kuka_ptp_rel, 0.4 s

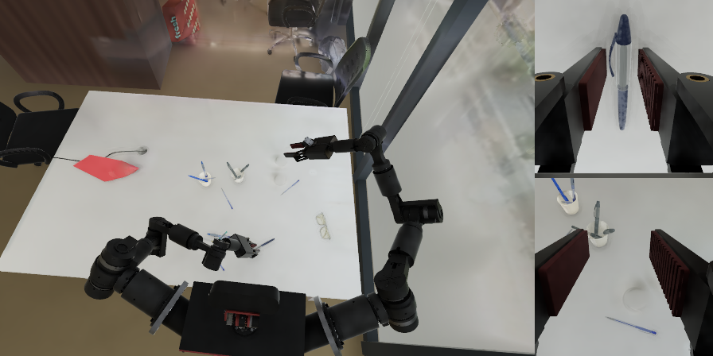R joints -37 47 85 -90 83 84 -17, 609 -88 362, 31 68 -67, 91 -43 -1, 47. L joints 43 88 -23 -113 -26 93 125, 260 25 19, 22 -31 -92, 81 59 0, 24. Camera -91 -42 1367, 48 3 -88, 10 -99 2

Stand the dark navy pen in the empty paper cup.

R: GRIP(49.1)
L: GRIP(3.2)
